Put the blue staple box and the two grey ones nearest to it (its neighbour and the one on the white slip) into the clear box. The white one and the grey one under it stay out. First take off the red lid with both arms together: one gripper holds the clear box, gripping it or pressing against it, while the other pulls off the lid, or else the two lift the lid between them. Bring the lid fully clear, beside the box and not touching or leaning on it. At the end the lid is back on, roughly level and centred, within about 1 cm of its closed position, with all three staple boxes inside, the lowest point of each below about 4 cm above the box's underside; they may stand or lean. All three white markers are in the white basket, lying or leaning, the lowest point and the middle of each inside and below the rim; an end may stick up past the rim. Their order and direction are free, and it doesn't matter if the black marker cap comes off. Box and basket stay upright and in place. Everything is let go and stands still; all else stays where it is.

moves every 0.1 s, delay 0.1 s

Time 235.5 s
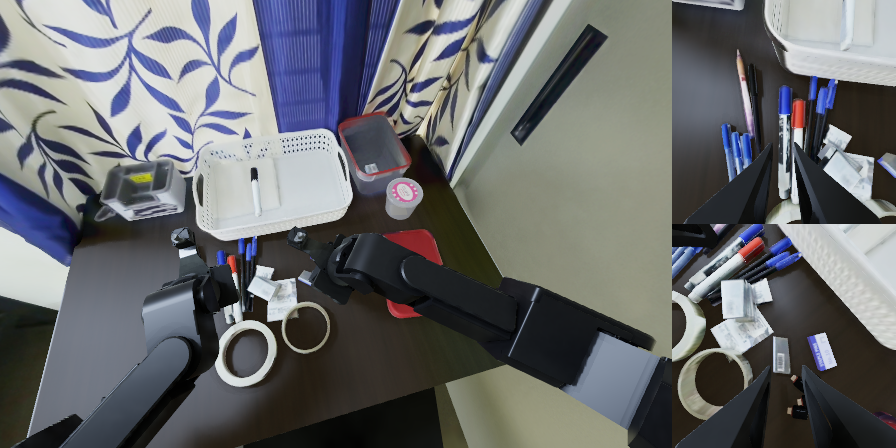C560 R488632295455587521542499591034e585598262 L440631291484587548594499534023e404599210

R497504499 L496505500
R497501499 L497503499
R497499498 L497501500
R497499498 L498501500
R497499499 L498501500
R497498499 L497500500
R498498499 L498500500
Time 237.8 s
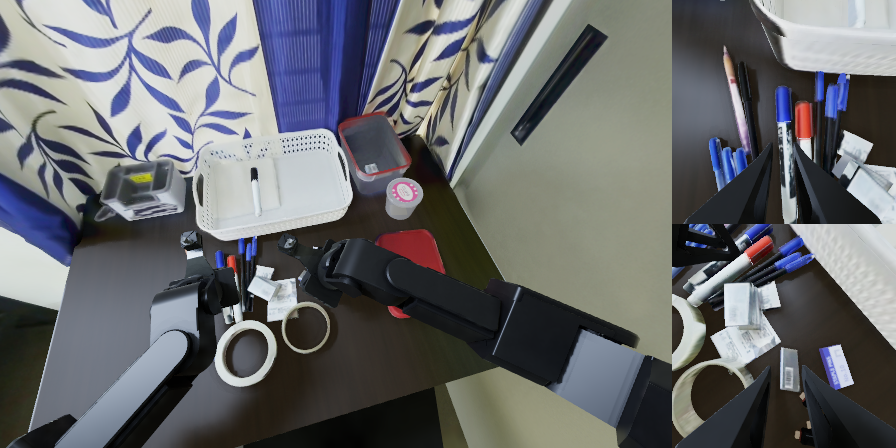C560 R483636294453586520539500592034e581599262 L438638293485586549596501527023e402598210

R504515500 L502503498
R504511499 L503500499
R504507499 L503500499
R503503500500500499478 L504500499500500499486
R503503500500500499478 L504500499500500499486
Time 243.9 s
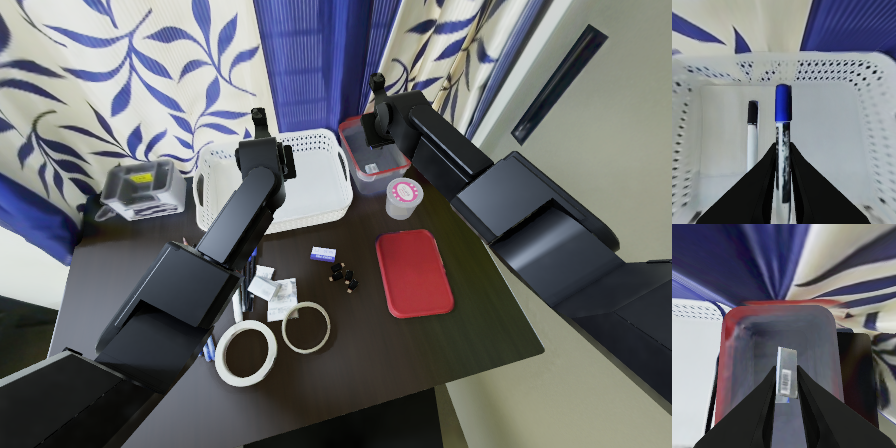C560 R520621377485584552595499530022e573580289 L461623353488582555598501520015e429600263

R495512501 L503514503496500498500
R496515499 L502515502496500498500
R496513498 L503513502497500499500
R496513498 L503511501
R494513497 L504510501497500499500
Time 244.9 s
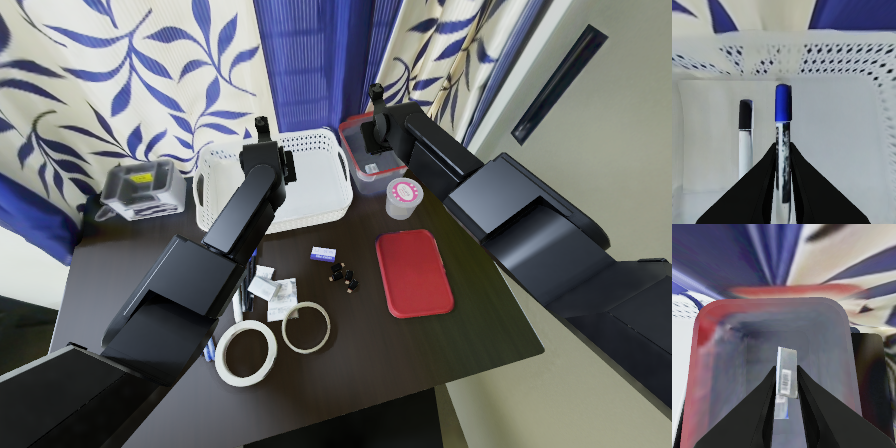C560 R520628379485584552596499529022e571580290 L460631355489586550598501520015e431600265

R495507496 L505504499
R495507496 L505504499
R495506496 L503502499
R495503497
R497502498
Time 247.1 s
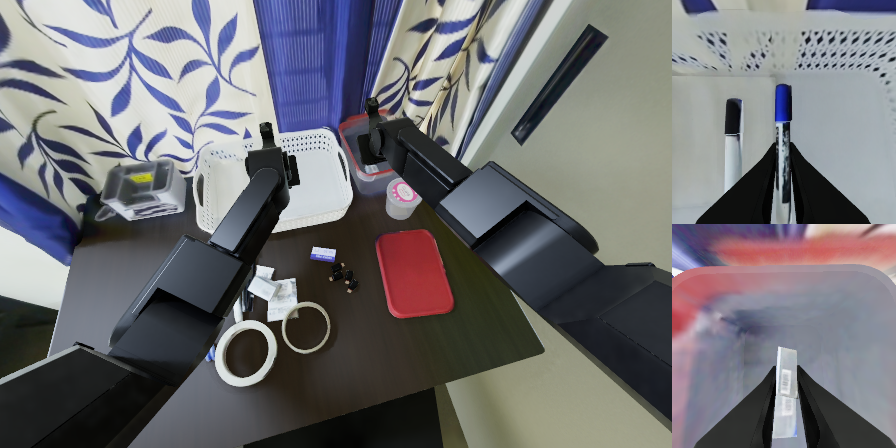C560 R518635378484584552595499530022e568582289 L461636357490586550598500520015e433600265

R500506498499500499514 L499507495498499500514
R501506498499500499508 L500505496499499500513
R501505498499500499505 L500503496499500500509
L500503496
L499503496
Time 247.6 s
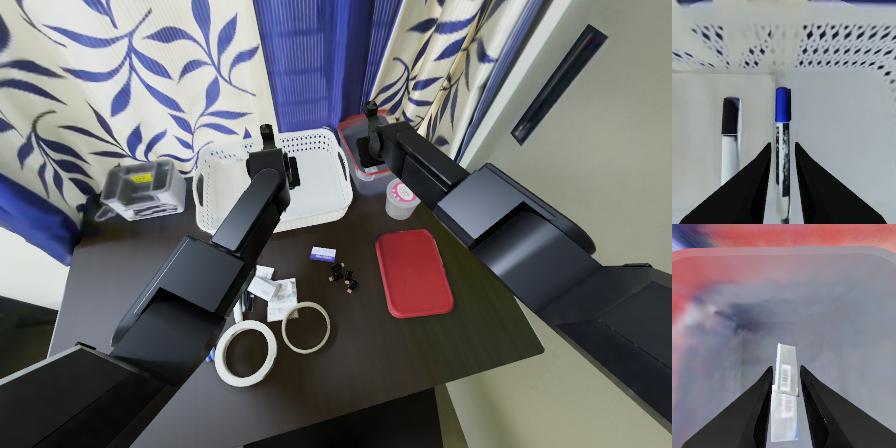C560 R518637378484584552595499530031e568582289 L461637357490586549598500520026e433600265

L499503496
L499503496
L499502497
hold
hold
hold
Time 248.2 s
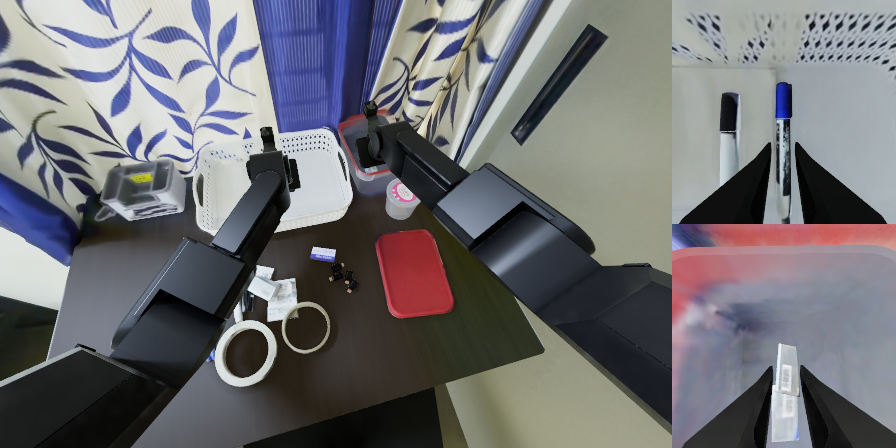C560 R518637377484584552595499530030e568582289 L461638356490587549598500520026e433601264

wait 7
R500483500 L500489500
R500468500 L500478500
R498447504 L500461500503500501500
R503436506 L499450499505500502500
R501433502503497501500 L500444497507501501500
R496437494503493502500 L500443495507501501500
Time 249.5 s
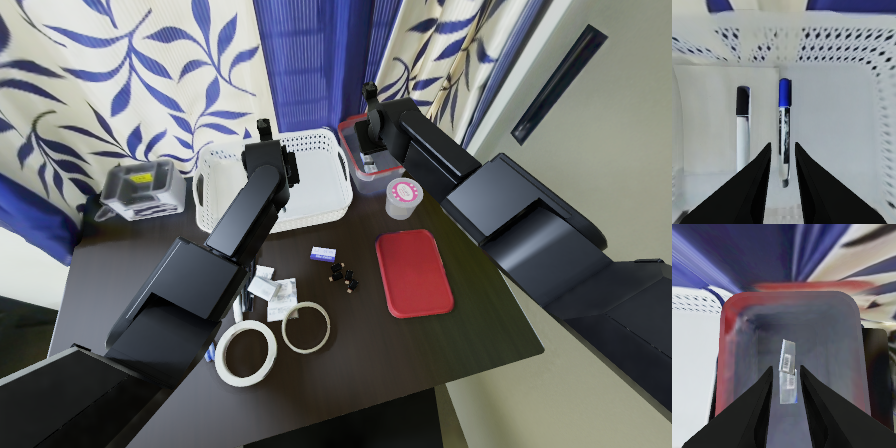C560 R516622375485587548595499531030e571580290 L462628351489589545598501522026e431600264

R491461482504489503500 L497451488508501502500
R490482474504486504500 L495461481508501501500
R494496475502489502500 L494475482506501501500
R495503473501489502500 L492491474504500501500
R490501470502486502500 L490495469504499502500
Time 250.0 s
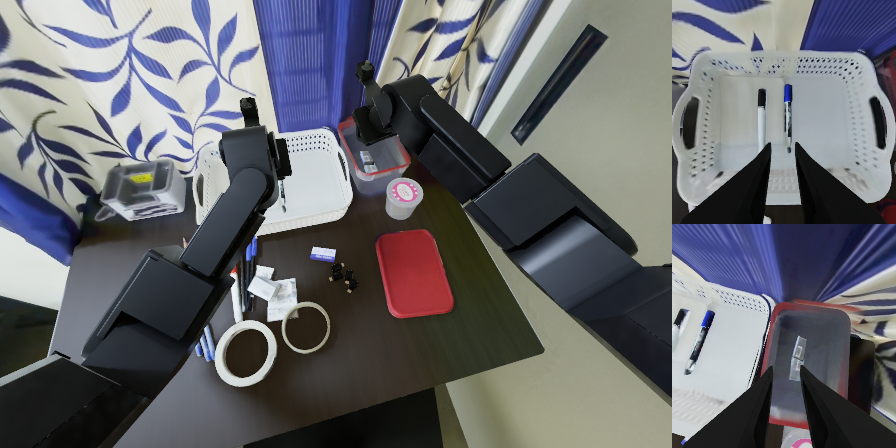C560 R512610367473584547587500549030e578580287 L461612343488584552598500522026e425600260

R493500474502489502500 L491497472504500502500
R492501473501488502505 L491498472504500501500
R491500471502486502505 L490496470505499501500
R494500474502488502500e511507487 L491497472504500501500
R493502472501488502500e510508486 L491498472503500502496
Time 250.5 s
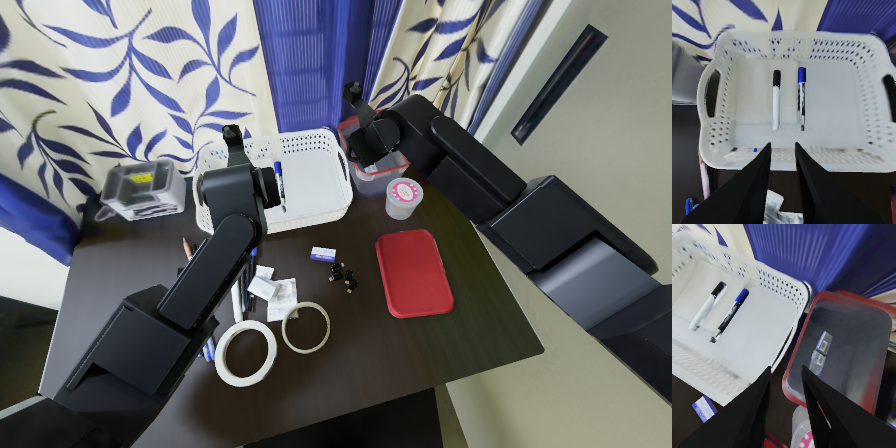C560 R506611354461582542574500568034e583583282 L456613328486582556597500524026e420604247

R491501471502487503500 L489496471505499502500
R495498477502490503500 L491498472503500501500e496505466
R496500474501489502500 L491501471e498504463
R490502468501486502500 L489499471503498499500
R493502472501488501500 L493499474
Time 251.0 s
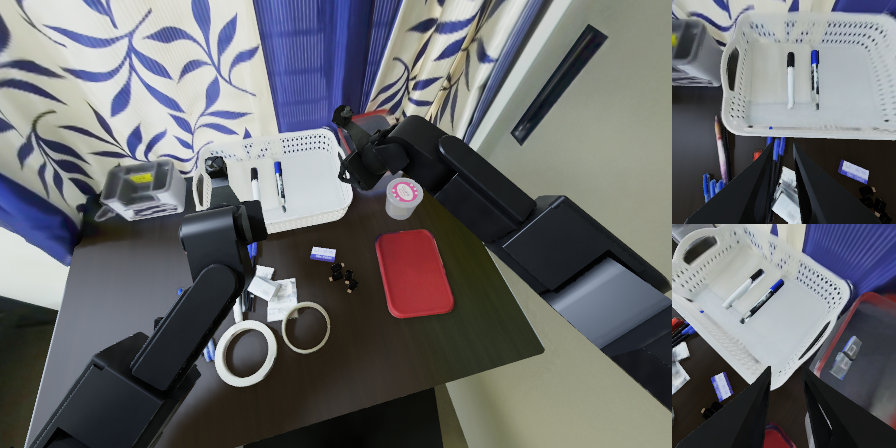C560 R501613341450579534557500582034e587585278 L452615314484580558597501525023e417606232

R493504471501489500505 L492503474500499500500
R493505468501488498505 L488503475499498501500
R492507467500488498500 L489505474498499500500e497497469
R493508468500489497500 L489507475497499500500e498496469
R494510468501489495500 L490508475496498498500
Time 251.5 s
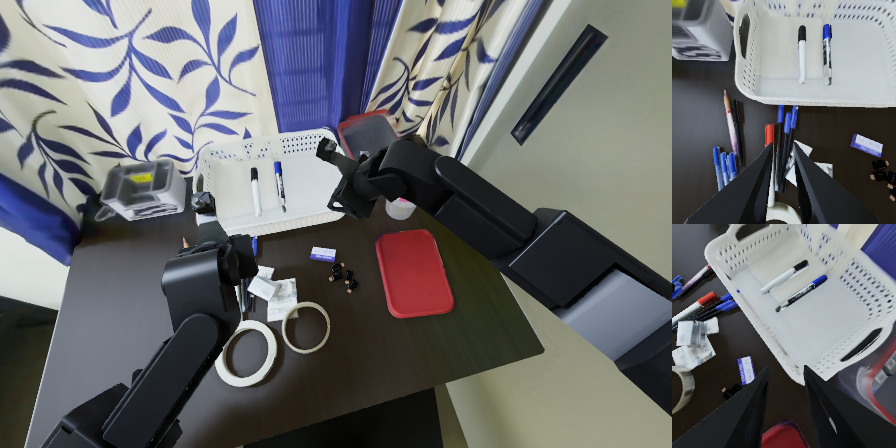C560 R495616327445580524538499592038e589586276 L448619300484582555596501527023e415605217

R494512466501489494500 L494509476495499498500
R493515467500490494500 L491511481496499500500
R493514472500491494500 L491512488498499500500
R494512476500493495500 L492512491498499500500
R493508481500494497500e494506495 L492509493
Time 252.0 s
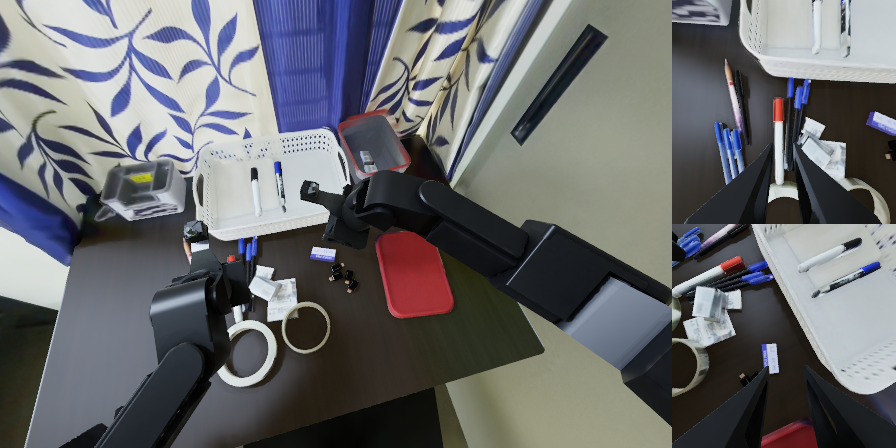C560 R493624313452586516522494597038e588588275 L447625290487586549596499528023e414603207

R493508487500496499500 L493510498
R494509494 L494510501
R497509497 L494509502
R499510498 L494507502
R498509497 L495507502
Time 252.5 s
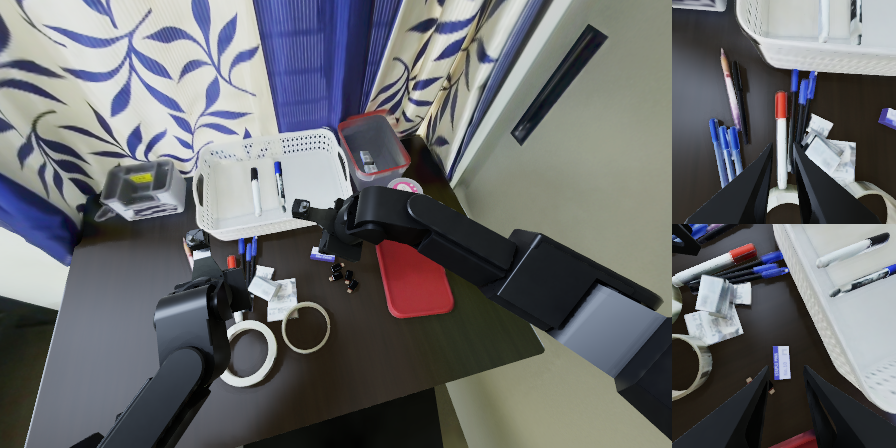C560 R490628310453587515518493598038e585590273 L446630289487586549596499528023e413603205

R498508498 L495507501e502499497
R498508497 L495507501
R499508498 L497507501
R499505498 L499504501
R500503498
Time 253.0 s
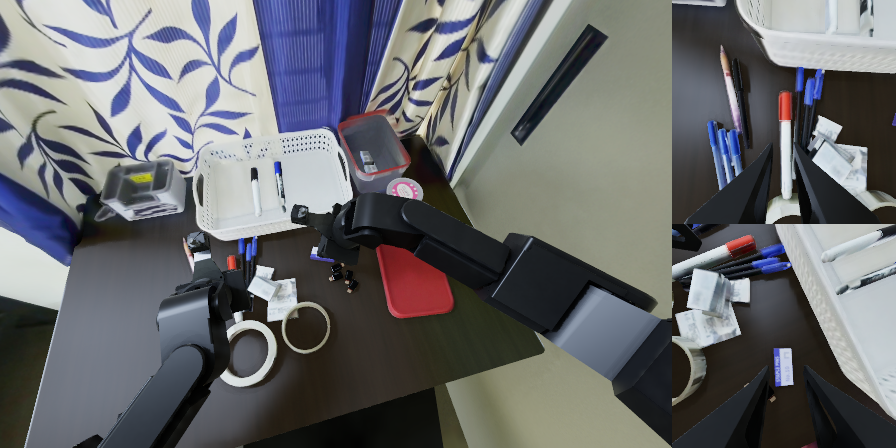C560 R489632309453587514518493598038e585591273 L445633289485586548596500528023e413603204

R500501498
R500501498
R500501498
R500500498
R500500498
hold
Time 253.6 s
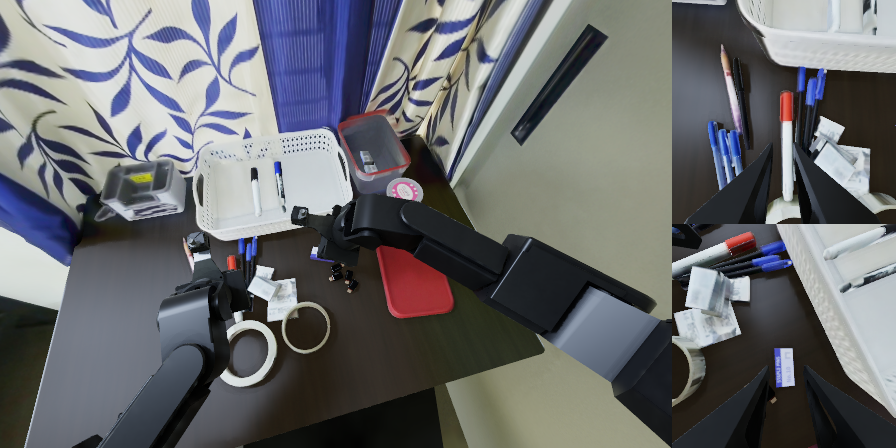C560 R489633309453587514518494598038e584591273 L444633289485586548596501529023e413603204

hold
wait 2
R498503500 L500503503499501500500
R496506501 L499507505
R498509500 L497507505
R499509500 L498505504
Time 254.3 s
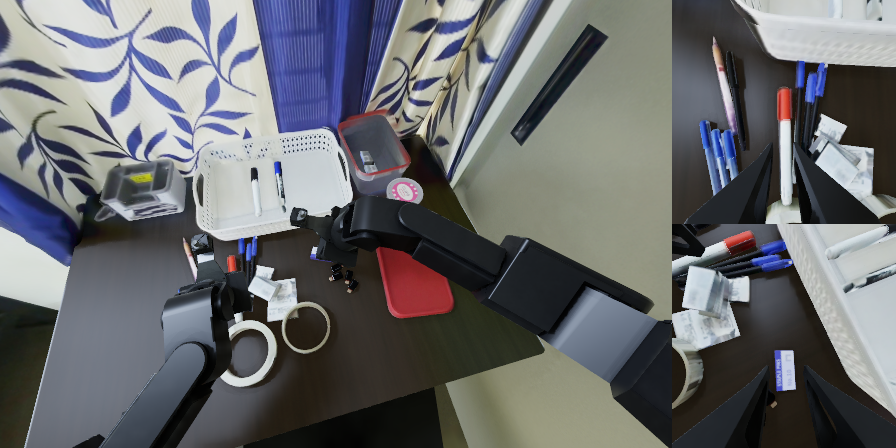C560 R488634309452587514518494598038e584591272 L445636289486587547596500528023e413603204

R501509500 L499504504
R501509501 L500505503
R500508500 L500506503
R500508500 L500506502
R499505500 L499503502
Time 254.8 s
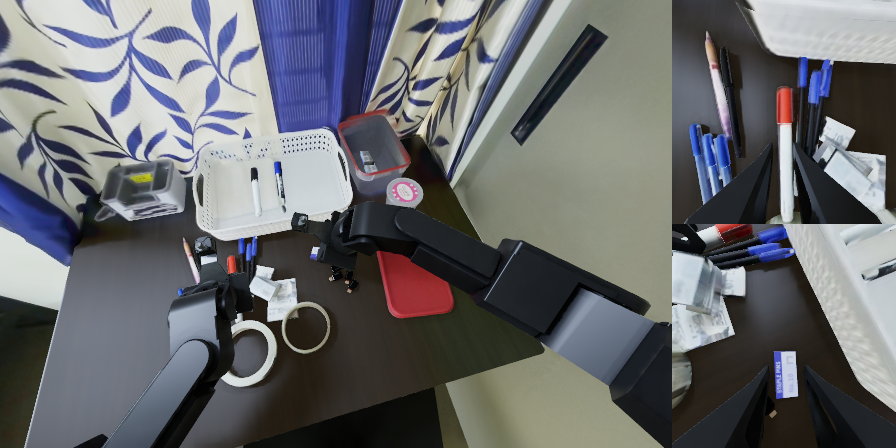C560 R488638309452587514518494598038e583592272 L444639290486587548596500528023e414603204

R500502500
R499500500500499500473 L500498501500500500487
R500500500500499500474 L500498501501500500487
R500500501500500500485 L500498502501500500494
R500499502500500500489 L500499501500500500495
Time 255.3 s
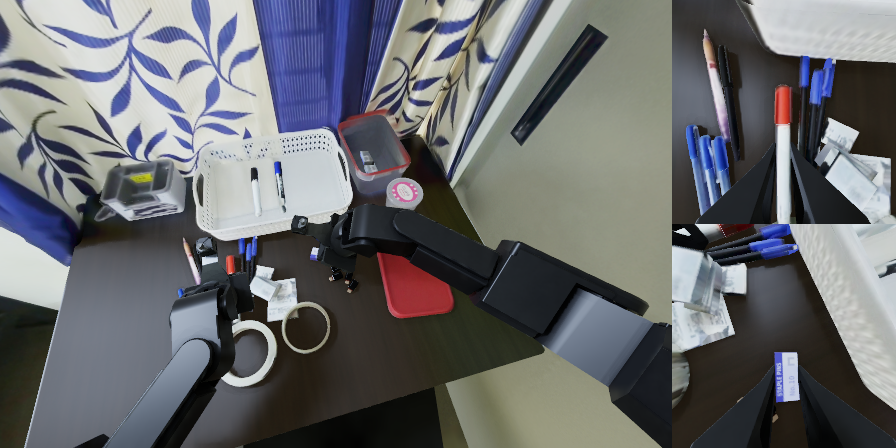C560 R488639309452587514517494598024e583592272 L444640291486587548596500528015e414603204

R501499501500500500489 L500499500500500500495
R501499501500500500489 L500498501500500500504
R501489501 L500487501
R501478501 L500476501
R499461501499499504490 L500459504506501501500
R497445504500498509490 L500445508510501502500
R500437509502498512490 L500437508513502502500
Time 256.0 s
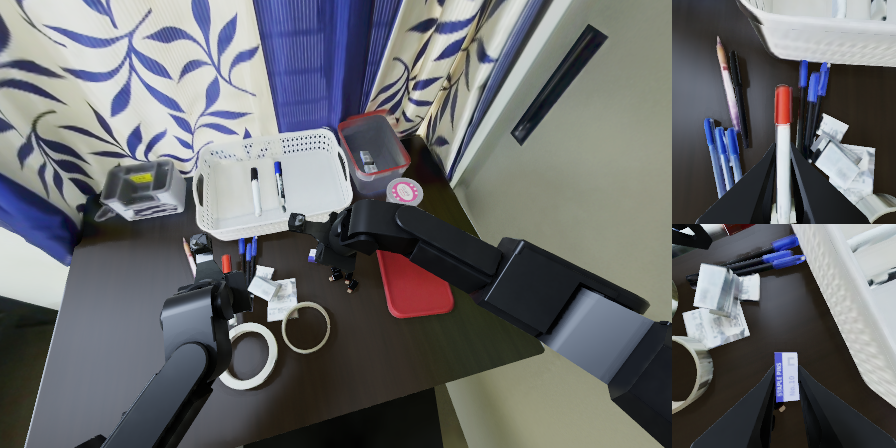C560 R487633306451587509515499599024e583591273 L444632289485587547596501529015e414603204

R503438507500498513490 L500435508515502503500
R504460505501499508490 L499457505510502503500
R503480506503500503490 L501480505505502500500e500499503
R503493502 L499493504e500499501
R503495501 L498495503
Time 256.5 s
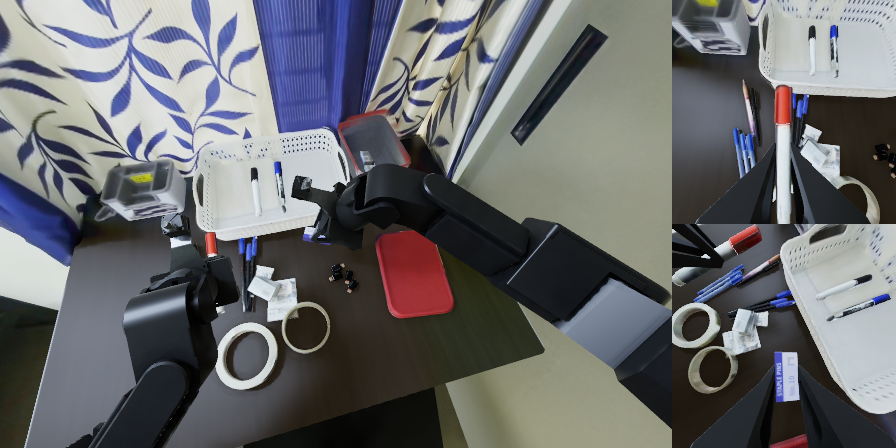C560 R487616308440579507514502599024e587588275 L444615290483580558596501528015e413603205

R503495501 L500496502
R503495501 L501496502
R502495501 L501496502
R501496501 L501496502
R500497500 L501497502
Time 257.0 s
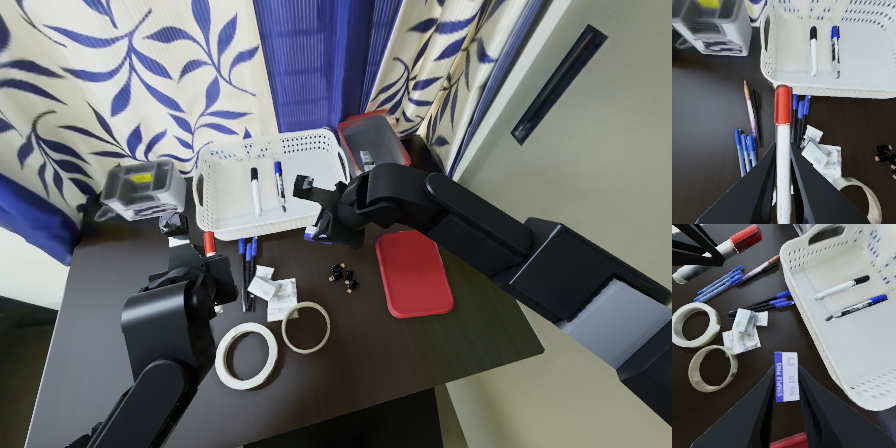C560 R487615308439579507514501599024e588588275 L444614291482580558596501528015e413603205

R501498501 L501497501
L500497500
L500498500
hold
hold
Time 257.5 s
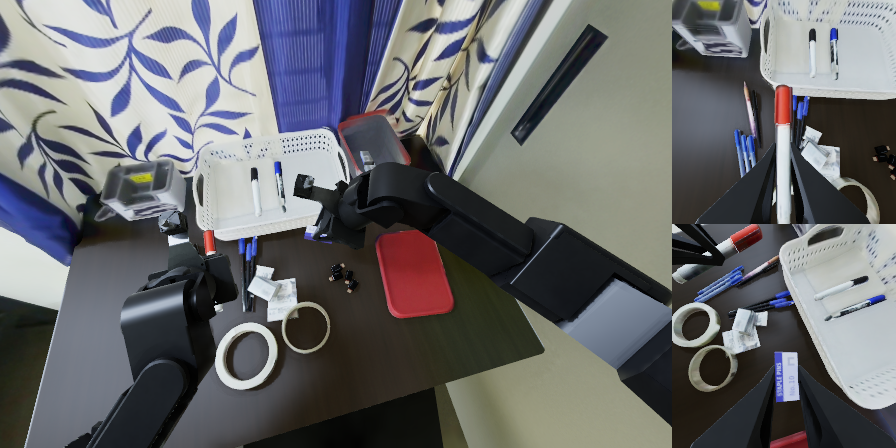C560 R488615309439579508514501599024e588588275 L444614291483579558596500528015e414603206

hold
R507497512500507500490 L504499509
R515496523500514500490 L508499518500501500500
R521496529501517500490 L512499530
R521497528500517499490 L514504532499501501500
R512500515499510499490 L510504522e520508516
R511498516500510500490 L509505521e521508515
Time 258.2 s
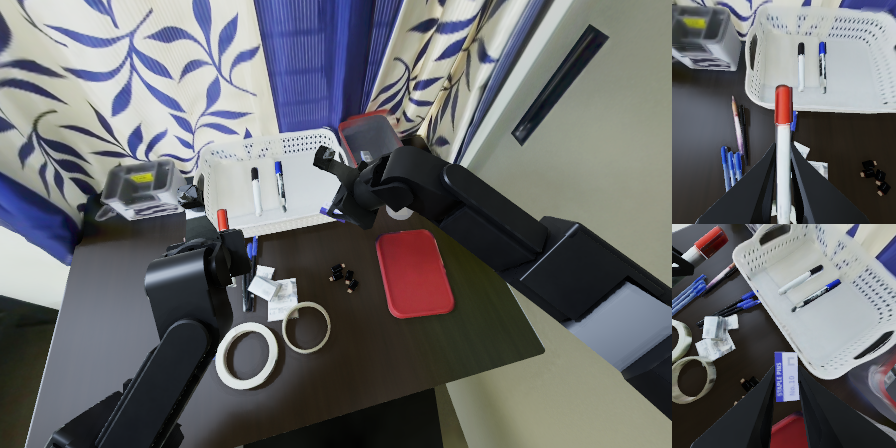C560 R495612321443579522536500593024e590588273 L449612302485578560597499526015e419607216

R516499523499515500490 L509505525498499500500
R513500517499511500490 L506504523
R513501517499511500490 L507502525
R518502523499515499490 L511505526498501501500e521504520
R514502519499511500490 L510503523e522504515
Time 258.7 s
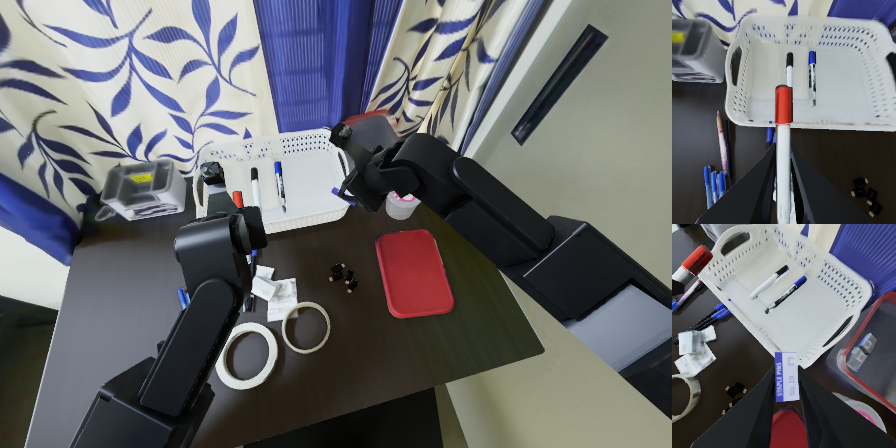C560 R502610331449579534555499584024e591588272 L454613313485579560597500524015e426609226

R512502518499511500490 L508503523
R516501524499516500490 L507505527
R511501518499511500490 L506503524499500501500
R508501518498510500490 L509503524
R513500525499515500490 L510506527499501501500e519499519
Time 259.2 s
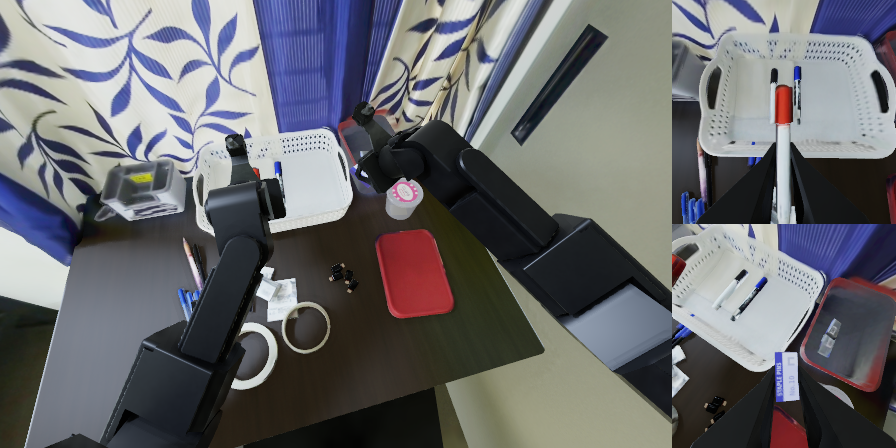C560 R510609341458579544572499570024e590588272 L459612325486578560597500524015e435610237

R510499520500511500490 L510504524e520500515
R508499521499510500490 L509504522
R511501529498515500490 L508506526498500501500
R507500525499511500490 L506504523
R503504525498509500490 L508503522
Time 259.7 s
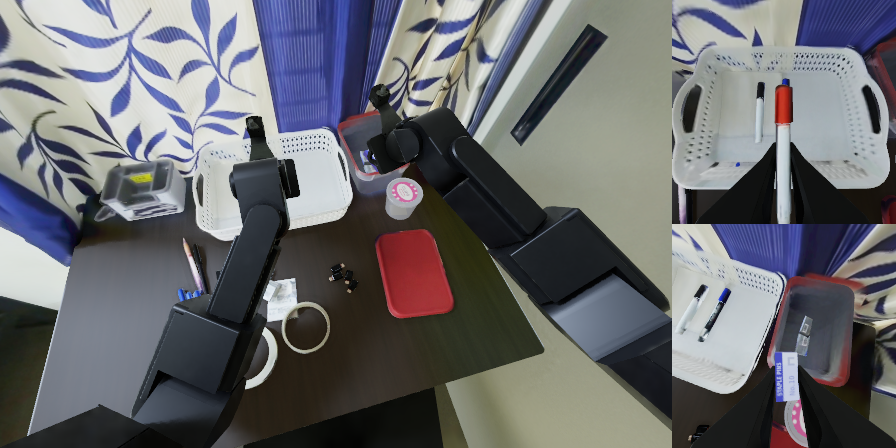C560 R517609352469580552586499552024e587588274 L465612337486578561598500522015e442610246

R504509531497511499490 L509507523498501500500
R502509531496510499490 L511505524
R499511530496509499490 L508509524497500500500
R499516532495509498490 L508518525495500499500
R498515525496507498490 L506517520495500500500
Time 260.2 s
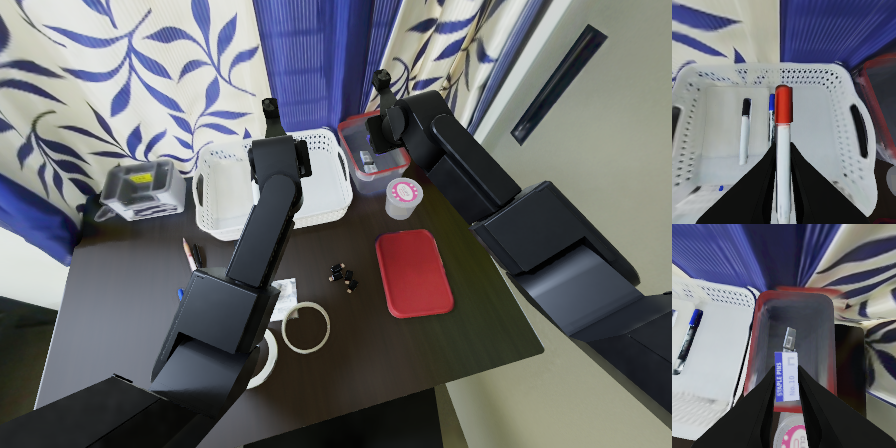C560 R519612366479582553593499538024e580586281 L470613349488578561598500520015e446607256

R499519518497505499490 L501522514494500500500
R500525512497503499490 L499528510494500499500e496494510
R500527510496503499490 L497530508493499500500e495494511
R498515506497501499490 L495517505495500502500
R496511502 L493515503496500501500
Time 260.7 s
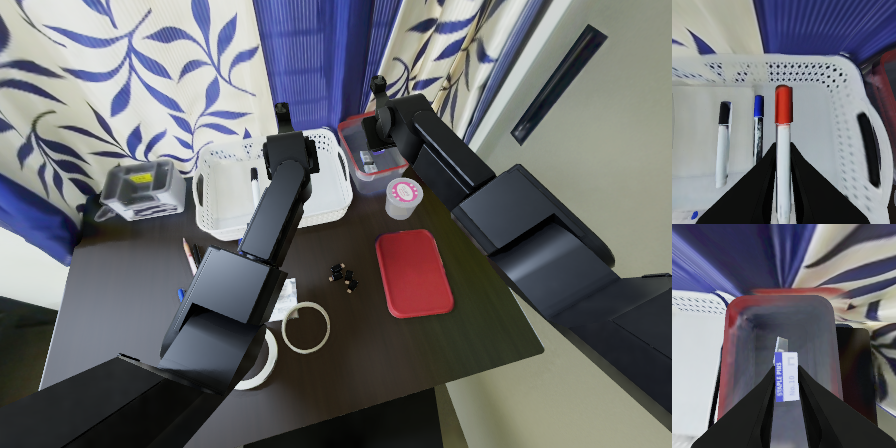C560 R520621374485584552595499531024e573584286 L473622355490583555598498520015e447604262

R496510502 L492516503497499501500
R495513500 L490517502496499502500
R495512499 L492515501496499501500e490495506
R495511499 L492512502497499501500e489495507
R494511498 L488510503498500503500
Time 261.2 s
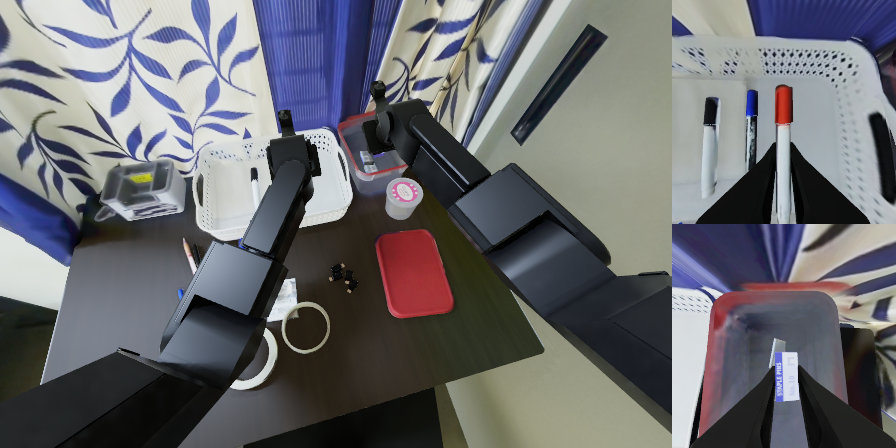C560 R521624375485584552595498531024e572584286 L474628357492585552598498520015e447603264

R494511498 L488512502497499502500
R494511497498500500490 L489512501497499502500
R494510497 L489510502497499502500
R494507497 L490506501
R494505497 L491504500
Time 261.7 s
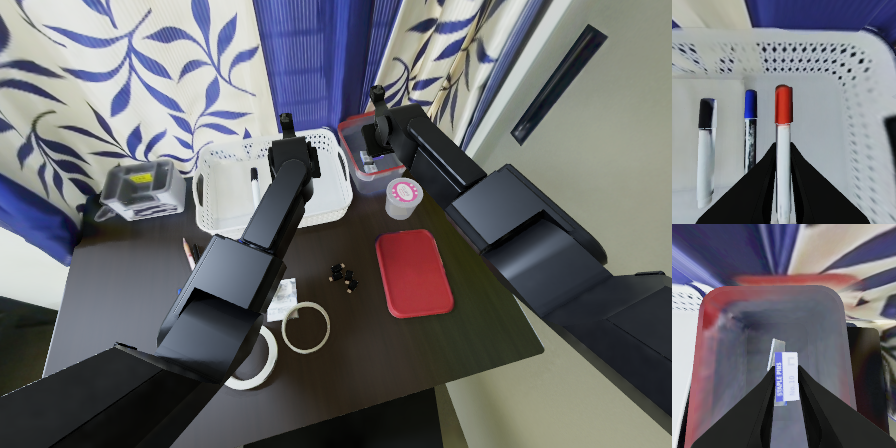C560 R521627376485585551595498530024e571584286 L473631357491586550598499520015e446602265

R494504497 L491503500
R494504497 L491504500
R494504497 L491504500
R495503498 L492503499
R497502499 L494501500
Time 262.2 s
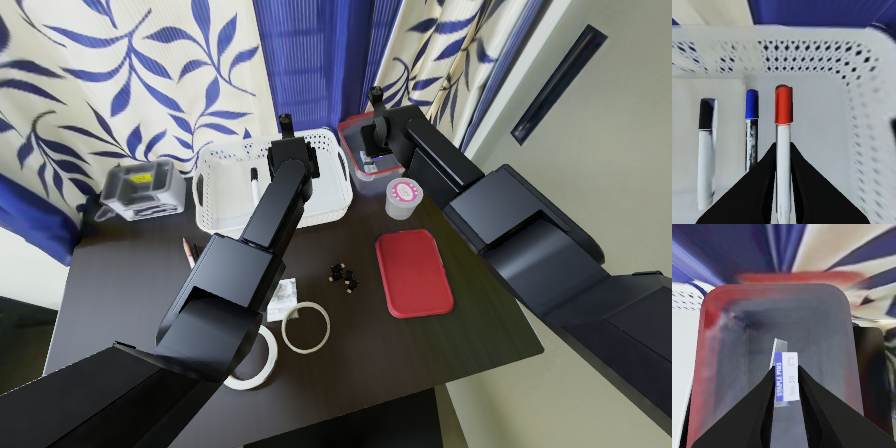C560 R520627375485585551595499530024e571584287 L472631358490587549598500520015e446602266

L497500500
hold
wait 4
R500503498497500500490 L500504500
R500506496496500499490 L500508500
R500507497496500498490 L500510499
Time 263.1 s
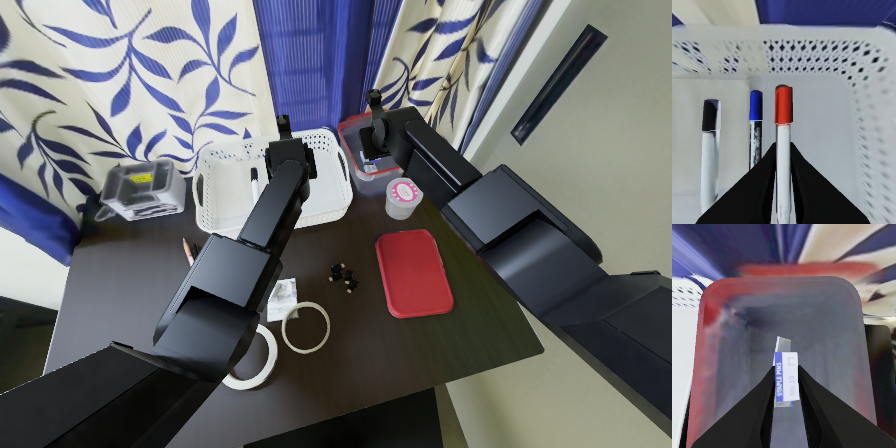C560 R519629374485586549595500530024e570584287 L471633358489587549598501520015e445602265

R500503499 L501507498
R500502500498500499490 L501507498500500499500
R501501500497500499490 L501508498
R500502499497500499490 L501510496e496499499
R500502499497500499490 L502512495e496499499
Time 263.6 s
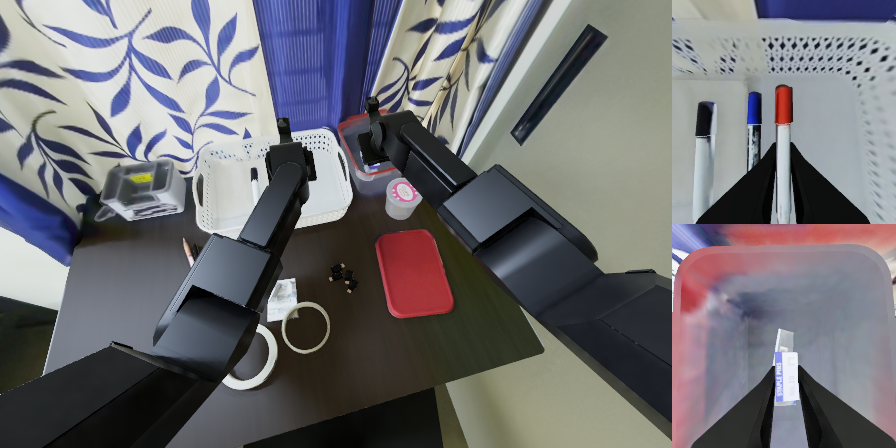C560 R519633373487589544595500530024e569584287 L471635359490586550598499520015e445602265

R500502499 L499509496
R501502499499500499514 L500505497499500500514
R501501499499500499508 L502503497500500500513
R501501499499500499505 L501503497500500500509
L501503496
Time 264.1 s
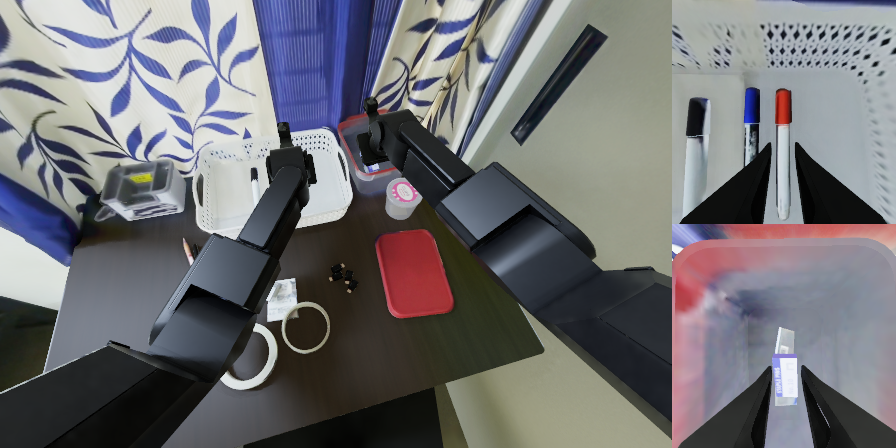C560 R519633373487590542595500530033e568583288 L470637359490586550598499520026e444602266

L501503496
L501502497
L502502497
L501502497
L501502497
L501500498
hold
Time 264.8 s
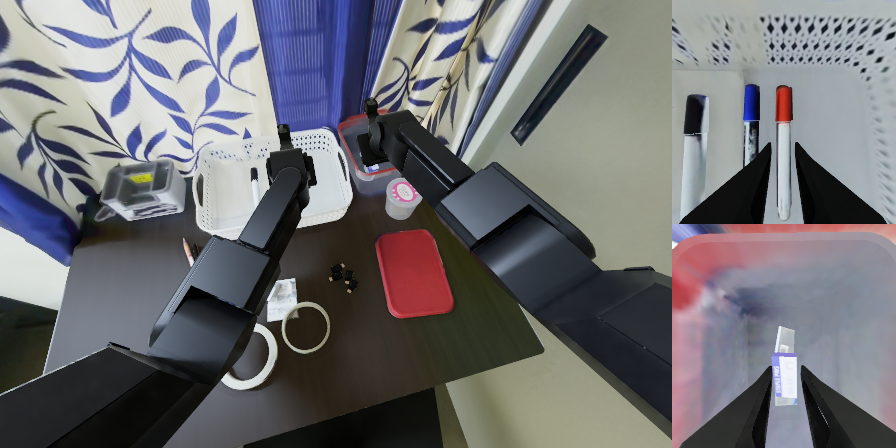C560 R519634372487590541595499530032e568583288 L470638358490586549598500520026e444602265

hold
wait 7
Re492509493
Re482518485
R496500498499502504500e482518485
R501505496
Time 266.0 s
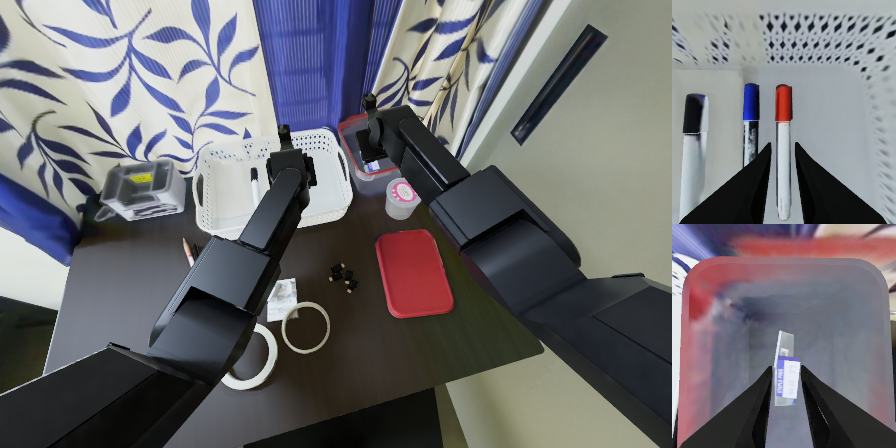C560 R518632373487590542595499531032e565586286 L470638358490586549598500520026e444602265

R504503498
R505500501
R505500500
R502500499
hold
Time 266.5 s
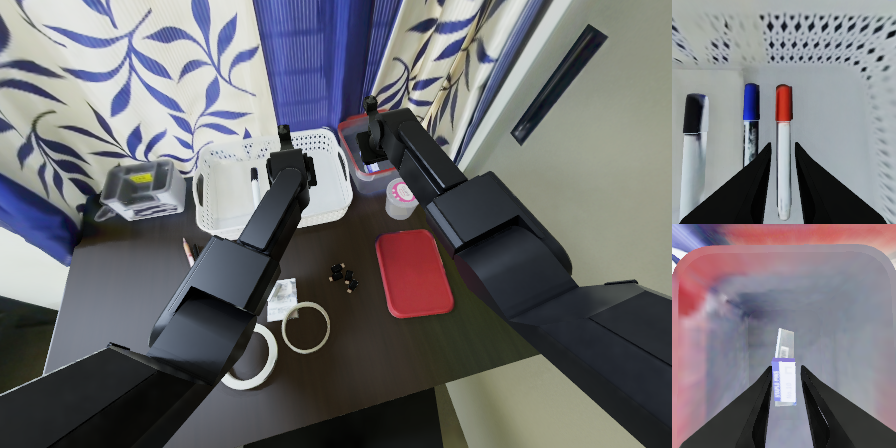C560 R519633373488590542595499530032e563588284 L470638358490586549598500520026e444602265

R498499500
R497498500
R498498500
hold
hold
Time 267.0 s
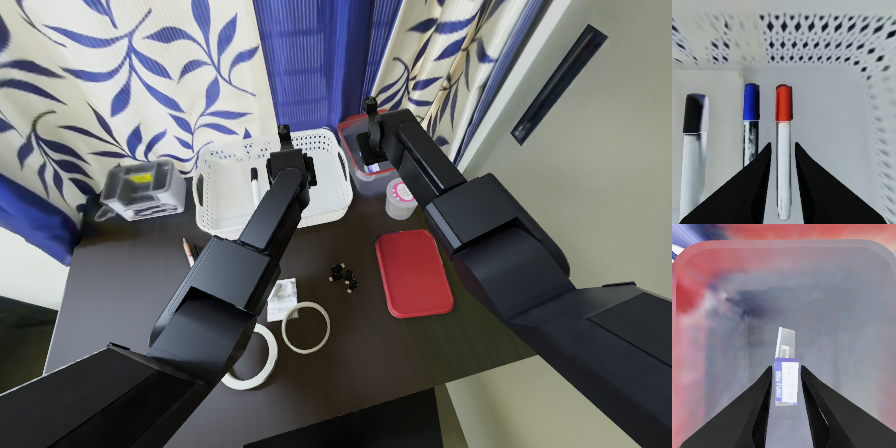C560 R519633373488590541595499530032e563588284 L470638358490586549598500520026e444602265

hold
R499484500 L501485500
R500468500 L501471500
R498446504507499502500 L501452499503500501500
R500434506511500503500 L498442495505500501500
R510446495512501505494 L501444494507501500500
R517464484511501506494 L504453491508502500500
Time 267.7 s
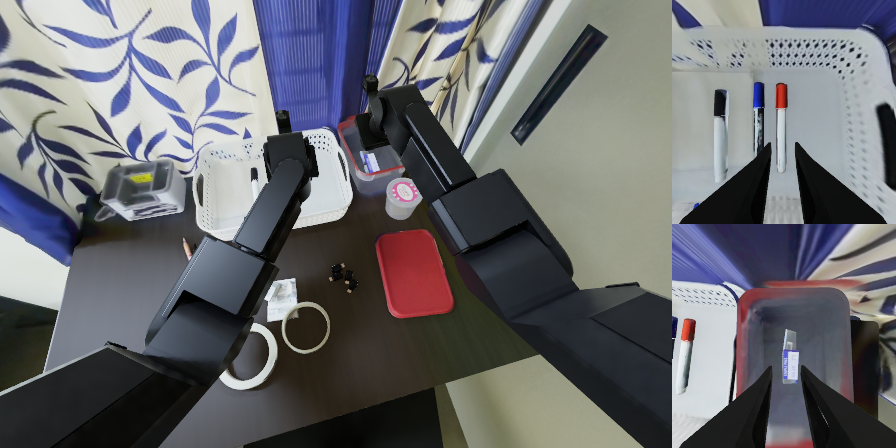C560 R517616371485588545595500531030e565589283 L472624353490587548598500520026e443602265

R520481474507501505500e529515474 L507463488506503500500
R519491471505501505493e528514472 L511476481506504498493
R519490471507500504493 L514489475506504497492
R516495467506499505500 L517496470505505497495
R512497477504500504500 L511495482504504499500
